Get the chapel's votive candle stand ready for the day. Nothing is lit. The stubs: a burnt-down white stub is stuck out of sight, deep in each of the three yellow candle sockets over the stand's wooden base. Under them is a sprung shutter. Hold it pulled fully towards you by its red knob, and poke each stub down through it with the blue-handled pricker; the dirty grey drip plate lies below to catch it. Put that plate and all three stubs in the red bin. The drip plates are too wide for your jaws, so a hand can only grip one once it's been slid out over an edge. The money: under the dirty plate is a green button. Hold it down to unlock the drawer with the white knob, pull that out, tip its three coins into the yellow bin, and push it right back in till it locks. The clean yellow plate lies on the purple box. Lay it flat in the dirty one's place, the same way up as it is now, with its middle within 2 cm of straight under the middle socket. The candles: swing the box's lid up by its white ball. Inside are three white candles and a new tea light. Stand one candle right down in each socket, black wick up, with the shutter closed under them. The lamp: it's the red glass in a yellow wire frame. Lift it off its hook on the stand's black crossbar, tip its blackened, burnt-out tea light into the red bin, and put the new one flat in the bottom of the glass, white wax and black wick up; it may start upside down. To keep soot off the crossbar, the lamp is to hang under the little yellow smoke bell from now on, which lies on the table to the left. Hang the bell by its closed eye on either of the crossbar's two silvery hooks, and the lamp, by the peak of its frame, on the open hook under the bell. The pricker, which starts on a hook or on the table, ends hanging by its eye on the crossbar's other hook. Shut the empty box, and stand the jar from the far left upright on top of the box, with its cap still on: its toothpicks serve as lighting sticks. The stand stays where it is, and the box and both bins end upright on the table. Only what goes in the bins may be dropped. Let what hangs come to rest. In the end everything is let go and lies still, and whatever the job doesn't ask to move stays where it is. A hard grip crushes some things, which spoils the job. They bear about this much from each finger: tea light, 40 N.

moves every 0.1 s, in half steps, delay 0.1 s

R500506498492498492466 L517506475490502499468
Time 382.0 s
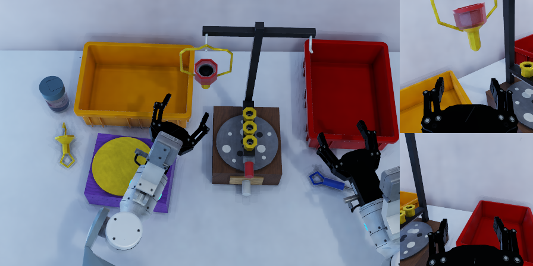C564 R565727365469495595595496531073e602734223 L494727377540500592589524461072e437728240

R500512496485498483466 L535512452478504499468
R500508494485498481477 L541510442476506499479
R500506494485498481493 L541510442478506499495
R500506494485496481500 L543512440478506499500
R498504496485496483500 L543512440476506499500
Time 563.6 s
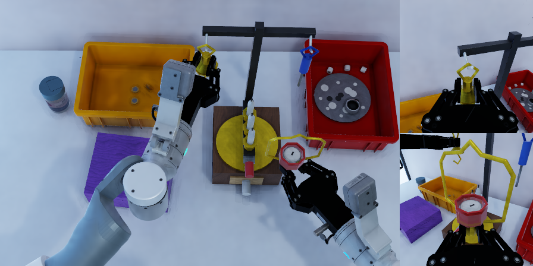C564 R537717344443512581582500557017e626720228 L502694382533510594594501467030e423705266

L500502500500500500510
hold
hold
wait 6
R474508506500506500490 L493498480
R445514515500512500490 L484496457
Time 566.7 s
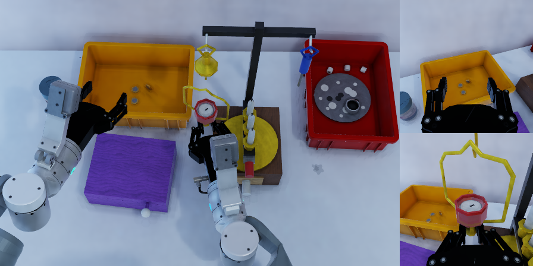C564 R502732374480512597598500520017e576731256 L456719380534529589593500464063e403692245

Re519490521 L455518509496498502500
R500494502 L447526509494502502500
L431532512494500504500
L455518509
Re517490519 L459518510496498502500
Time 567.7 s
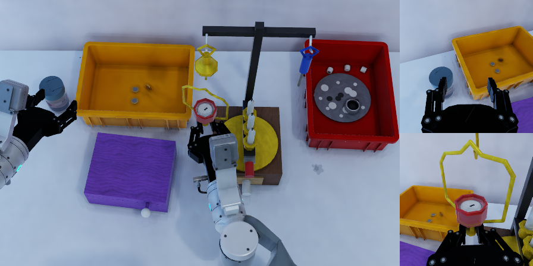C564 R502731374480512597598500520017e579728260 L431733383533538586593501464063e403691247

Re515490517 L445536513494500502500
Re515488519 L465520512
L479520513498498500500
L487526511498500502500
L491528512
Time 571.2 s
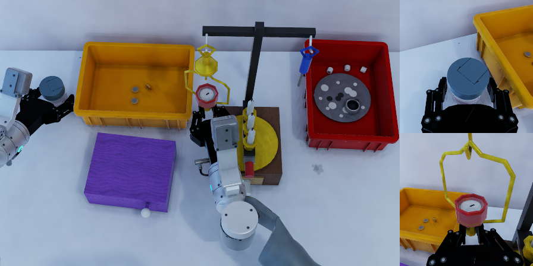C564 R503734383480512597598499520017e580721270 L424755400533545583593500463059e421698271

R496512504e501490510 L498502500500500500483
R494506502498498500528e503490510 L498502498500500500490
R498498502500498498528 L498502498500500502490
R500500500500500500523 L498502498500500500490
R500500500500500500507
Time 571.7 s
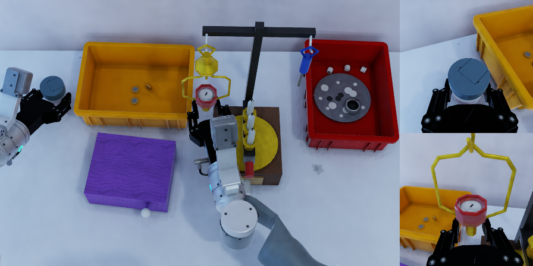C564 R503736384480512597598500520040e580720272 L424755400533545583593500463047e421698271

R498500500
hold
hold
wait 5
R499500478 L497476482
R499498456 L494452466
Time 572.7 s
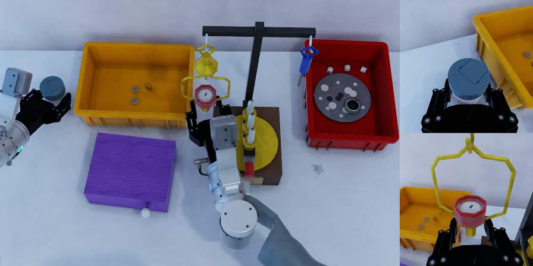C564 R503735384480512597598500520044e581721271 L424755399533545583593499463047e420698269

R499500448 L490440461502504502490
R499502448 L493446454
R499500448 L491454445
R497500448 L491458439
R498502466 L494474462
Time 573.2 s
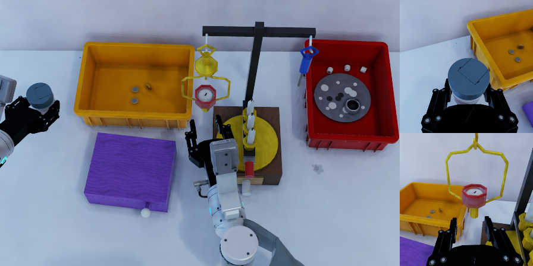C564 R502734372480512597598500520044e585724267 L421743387534545583593500462047e408694255

R499504486 L512478461502504500490
R500502496 L531472450
R500502498 L533468442500504502490
Re506494508 L549480451
Re506492508 L562488462
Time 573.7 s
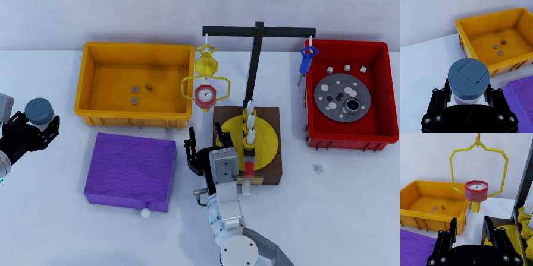C564 R502735369480513597598500520044e586725266 L425737376534545582592500461047e400687243

L572492464500506498490
L547494479
L545494481
L558490475
L576490470502504500490
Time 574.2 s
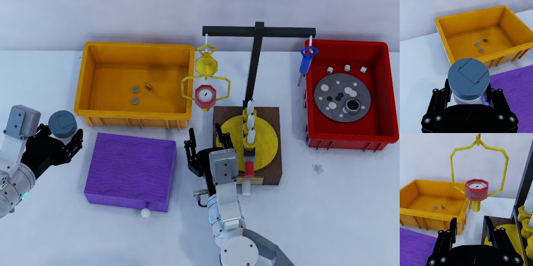C564 R502735369480512597598500521044e587724266 L438736368536546581592500460047e398684238

L549492481
L549494479
L558494473500502500490
L574494468500506498490
Re506492508 L549494481
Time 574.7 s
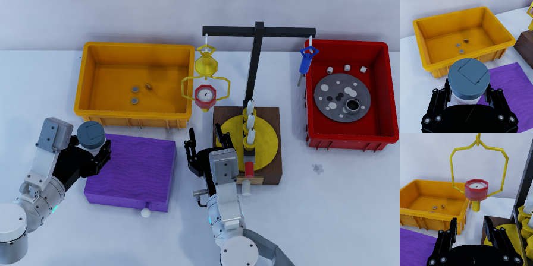C564 R502735369480512597598500520044e587724267 L452735362537545581591500459047e398683236

Re505492510 L541500484
L539502484
L543504480
L535502486
L531500490
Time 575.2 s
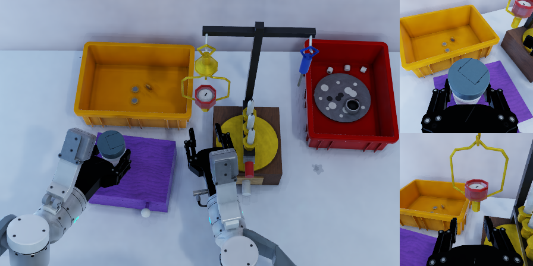C564 R502734369480512597598500521044e587723268 L461736358537546581591500458047e398684236

L522498493
L514502497
L508508498
L506512498
L504512500
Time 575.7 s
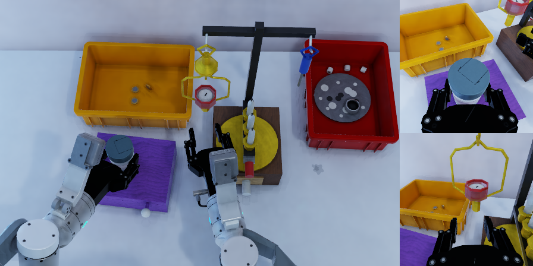C564 R502735369480512597598500521044e587723268 L464738357538545581591500458047e398686236

L504512500
L506506500e504514496
L506500500500502500524e504512496
L504498500500502498524
L504498500502502498517
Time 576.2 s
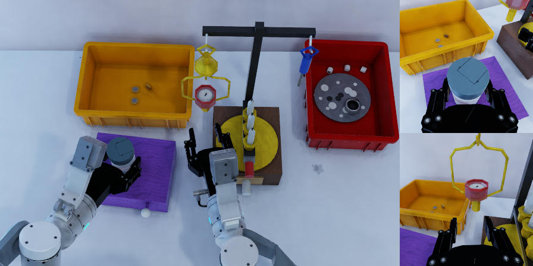C564 R502735369480512597598500521044e587723268 L464740357538546580590500457059e399688236

L504496500
L504496500
L502496500
L502496500
L502496500
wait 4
L489482477
L479462455
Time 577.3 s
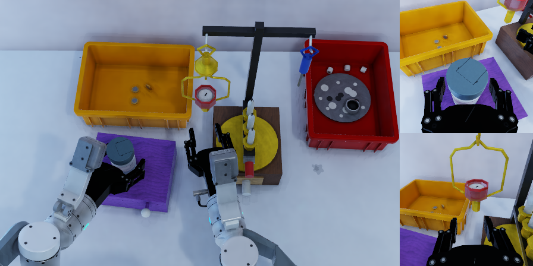C564 R502735369480512597598500521044e587723268 L464739356539544581590499457069e399686235

L467458444
L467460440
L478480463
L489500485
L498506498
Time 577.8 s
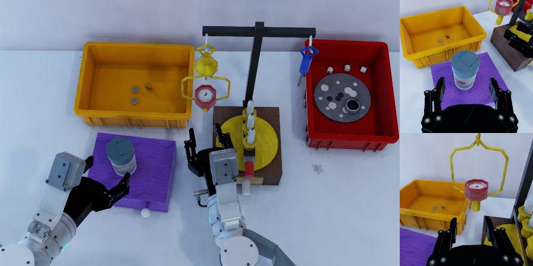C564 R502735369480512597598500521044e587723268 L459730345539544581590500456069e394666229

hold
hold
hold
hold
hold
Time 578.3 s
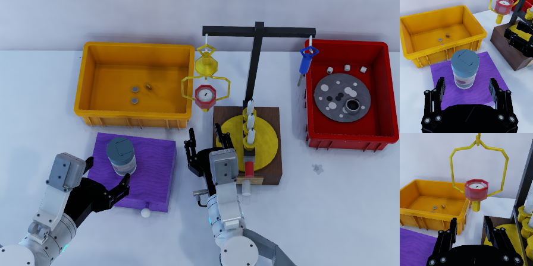C564 R502735369480512597598500521044e587723268 L459730345539544581590500456069e394666229

hold
hold
hold
hold
hold
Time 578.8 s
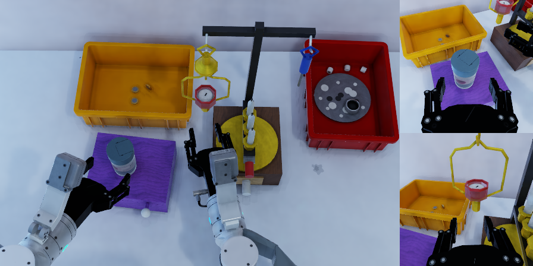C564 R502735369480512597598500521044e587723268 L459730345539545581590500456069e394667229

hold
hold
hold
hold
hold
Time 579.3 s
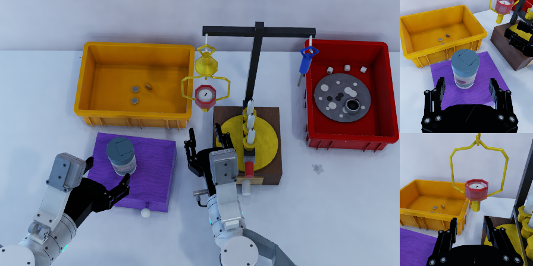C564 R502735369480512597598500521044e587723268 L459730345539545581590500457069e394667229

done
